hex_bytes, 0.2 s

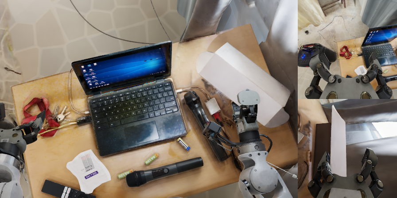R 270 948 250, -12 7 99, 6 -99 8, 105. L -325 799 165, -10 54 83, 99 3 11, 121. Camera 1104, 0 97 25, 100 0 0

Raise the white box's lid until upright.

7CE96A82780B7E57EA208800800800800800800000
